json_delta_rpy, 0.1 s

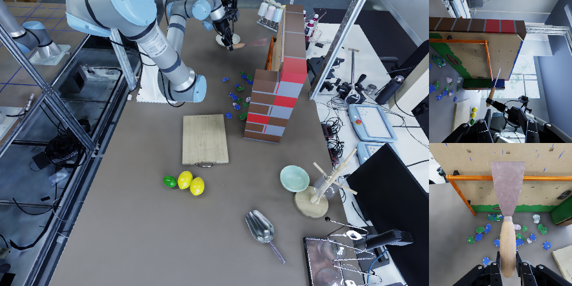R 446 37 296, 44 -9 -89, -15 -99 3, 29. L 429 304 352, 34 -94 3, 0 4 100, 54. Camera 420 -1129 1000, -3 58 -82, 100 6 1

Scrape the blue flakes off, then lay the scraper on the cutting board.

{"right": {"position": {"x": -16.4, "y": -22.7, "z": 2.8}, "rotation": {"roll": 0.4, "pitch": 2.4, "yaw": 0.2}, "grip": 0.00}, "left": {"grip": 0.63}}
